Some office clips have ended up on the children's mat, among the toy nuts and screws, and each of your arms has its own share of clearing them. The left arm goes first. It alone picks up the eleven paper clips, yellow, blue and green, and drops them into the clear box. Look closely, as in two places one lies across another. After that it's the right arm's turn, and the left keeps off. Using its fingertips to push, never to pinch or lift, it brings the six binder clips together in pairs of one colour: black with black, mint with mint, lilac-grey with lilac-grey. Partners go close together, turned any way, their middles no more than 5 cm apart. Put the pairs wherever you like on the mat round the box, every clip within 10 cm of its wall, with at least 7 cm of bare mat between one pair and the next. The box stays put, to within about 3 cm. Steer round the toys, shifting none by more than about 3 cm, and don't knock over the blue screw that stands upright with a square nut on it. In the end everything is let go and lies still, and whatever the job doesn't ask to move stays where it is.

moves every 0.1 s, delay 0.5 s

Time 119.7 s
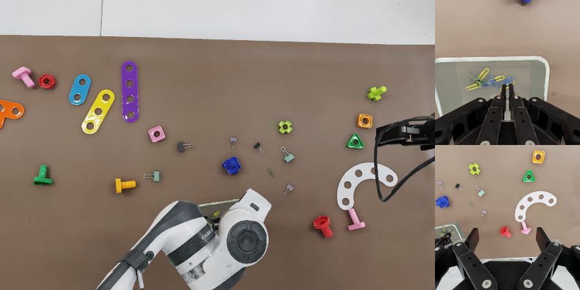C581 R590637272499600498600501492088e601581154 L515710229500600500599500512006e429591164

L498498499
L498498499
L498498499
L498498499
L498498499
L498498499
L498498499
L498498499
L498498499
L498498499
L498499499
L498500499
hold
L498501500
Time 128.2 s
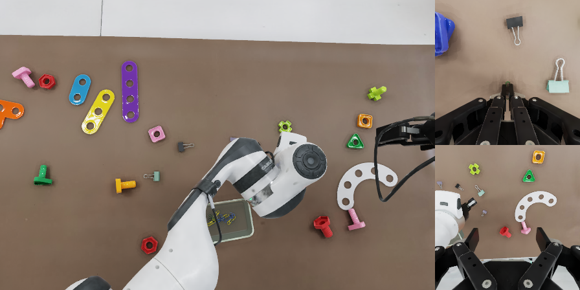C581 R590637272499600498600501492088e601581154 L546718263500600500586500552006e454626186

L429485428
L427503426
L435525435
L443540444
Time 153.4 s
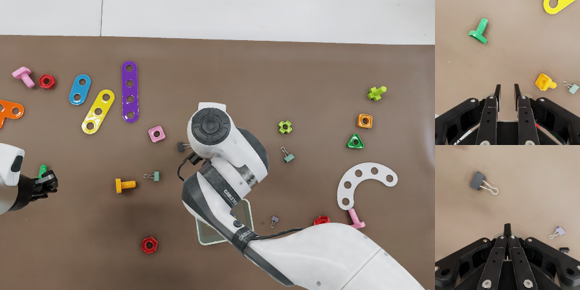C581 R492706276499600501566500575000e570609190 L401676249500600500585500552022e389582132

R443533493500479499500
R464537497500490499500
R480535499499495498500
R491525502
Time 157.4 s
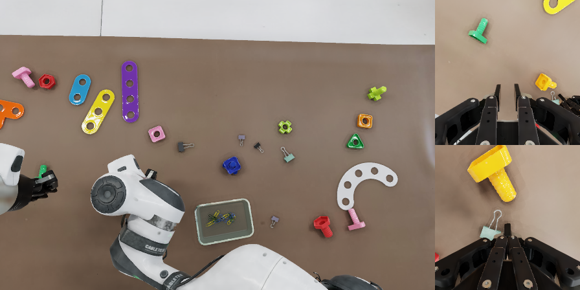C581 R453720248501600500537500593000e551623187 L401676249500600500585500552022e389582132

R501498499
hold
hold
R499501501
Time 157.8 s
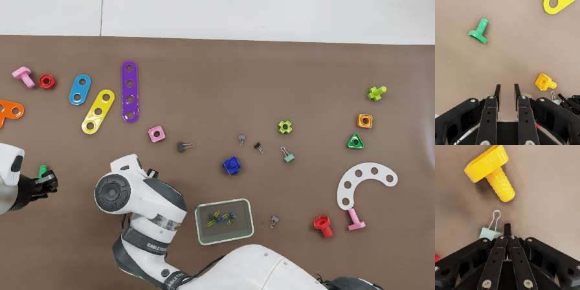C581 R453720247500600500539500592000e552621187 L401676249500600500585500552022e389582132

R499501501
R499501501
R499501501
hold
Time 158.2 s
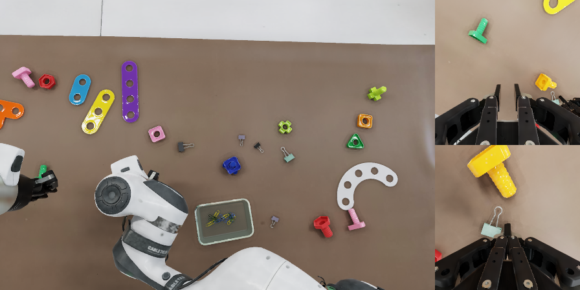C581 R454719247500600500539500592000e553620186 L401676249500600500585500552022e389582132

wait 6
R502485501
R505468501
R519453512500496500500
R534441521500492499500
R555444534500486498500
R569452542499482498500
R578465545499478498500
R581473545498475498500
R580479543498473498500
R578480542498472498500
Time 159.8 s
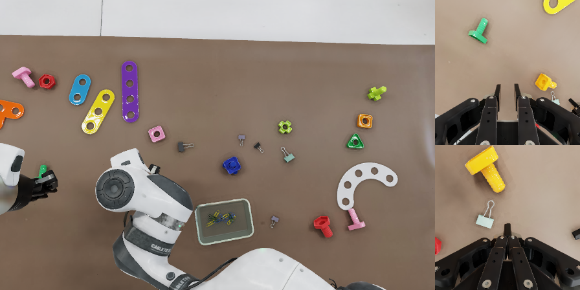C581 R459707254498600501533499594000e557615187 L401676249500600500585500552022e389582132

R577483542499471498500
R576485542499471498500
R575494541499473497500
R574503541498475497500
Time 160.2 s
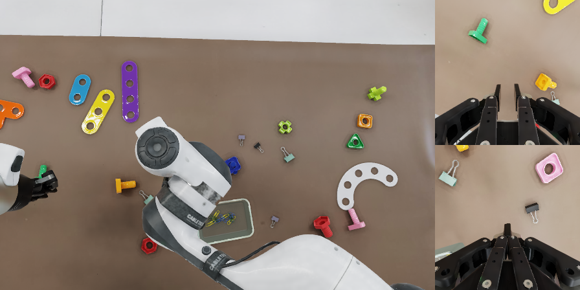C581 R481697272498600501511499599000e568609190 L401676249500600500585500552022e389582132

R558527532498478498500
R543549524498481498500
R521563512499486498500
R506567505500491498500
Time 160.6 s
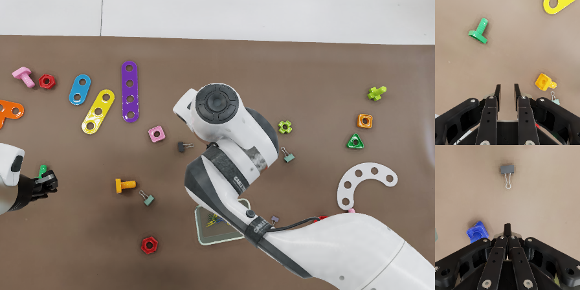C581 R504694288498600501482498598000e578608193 L401676249500600500585500552022e389582132

R500554502501494498500
R500539501502496497500
R502521503502497496500
R504510503503497496500
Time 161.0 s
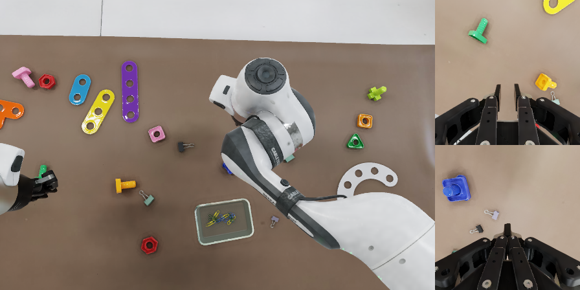C581 R520703297498600499464500593000e583610198 L401676249500600500585500552022e389582132

R505503504503497496500
R505500504503498496500
R506500503502498496500
R506500503502498496500
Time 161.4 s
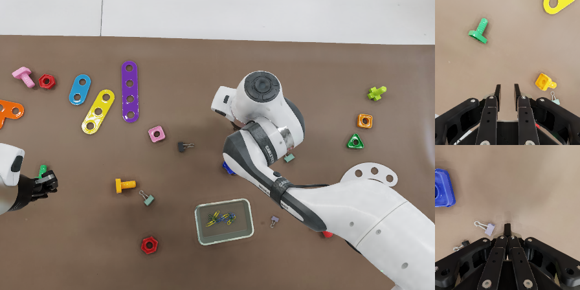C581 R519719296496600497461501592000e584615202 L401676248500600500585500552022e389582132

R506500503502498496500
R505500502502498496500
R505498498501499497500
R505496495
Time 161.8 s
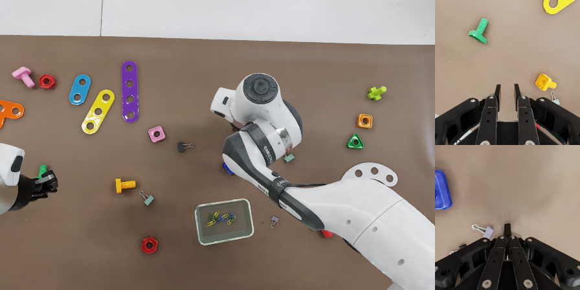C581 R518720297496600498461501592000e583616202 L401676248500600500585500552022e389582132

R507495490
R509495487
R512495481500502499500
R514495478501505499500
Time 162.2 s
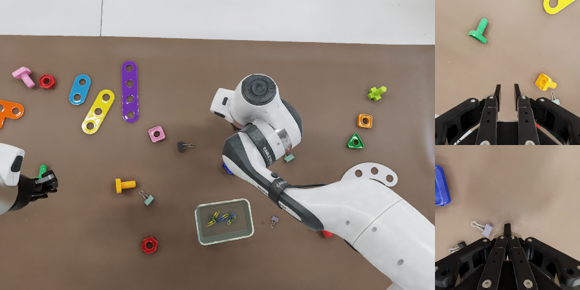C581 R519720297499600499459500591000e583616202 L401676248500600500585500552022e389582132

R516495475501508500500
R517495472500511500500
R518495470500513500500
R517494469500514501500
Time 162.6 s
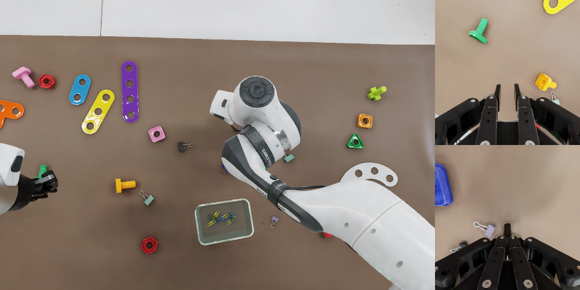C581 R520720295500600499458501591000e583614201 L401676248500600500585500552022e389582132

R515494468500514501500
R513494467499513502500
R511494467499510502500
R510494467499507502500
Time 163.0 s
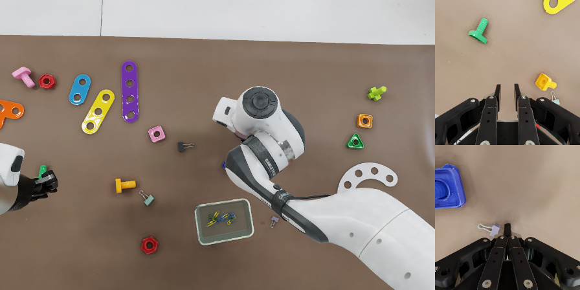C581 R523720290501600500464500593000e585609197 L401676248500600500585500552022e389582132

R510494467499506502500
R509494467499505503500
R509494467499505503500
R508494467499504503500
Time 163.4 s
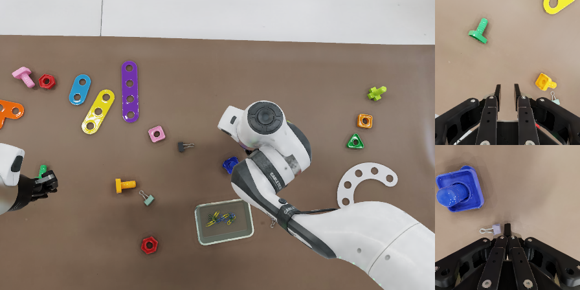C581 R526720283502600501473500596000e586604193 L401676248500600500585500552022e389582132

R508493467498504503500
R507493466498504503500
R506493467499504503500
R506493467499504503500
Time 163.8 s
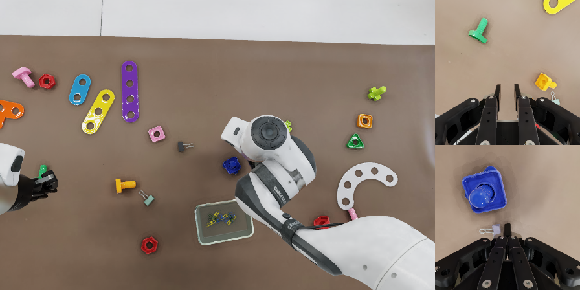C581 R528720276502600501475500597000e587599188 L401676248500600500585500552022e389582132

R506494467499504503500
R507493467499504503500
R507493468499504503500
R507493468500504502500
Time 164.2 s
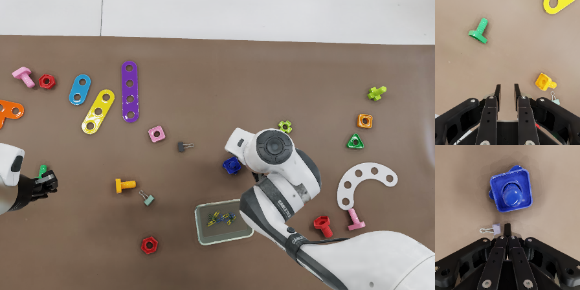C581 R531720267502600500475500597000e588595182 L401676248500600500585500552022e389582132

R507493469500504502500
R507493468500504502500
R507493469499504503500
R507493469499504503500
